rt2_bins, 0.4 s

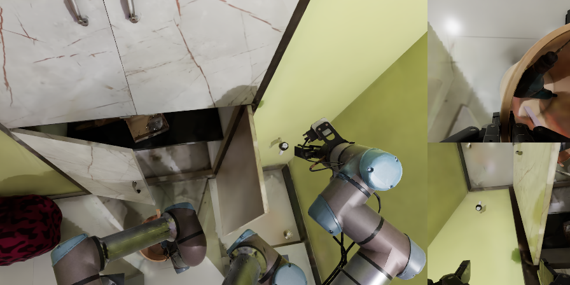R 370 -379 1212, 49 -5 -87, 3 100 -3, 87. L 249 9 79, 0 13 -99, -6 99 13, 13. Camera 102 25 1999, 35 -13 -93, -10 -99 10

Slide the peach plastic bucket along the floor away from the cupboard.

0 128 128 128 128 128 128 1 130 114 128 128 128 128 254
